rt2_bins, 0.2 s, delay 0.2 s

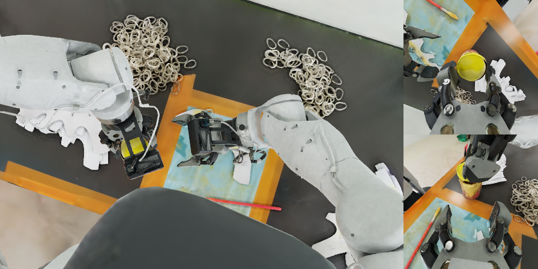R 303 118 61, -47 81 -34, 86 50 0, 92. L 260 195 96, -26 -23 -94, -69 72 1, 62. Camera 181 7 1038, 16 7 -98, 38 -92 0

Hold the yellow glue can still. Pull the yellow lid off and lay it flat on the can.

0 128 128 128 128 128 128 60 130 128 125 126 126 128 160
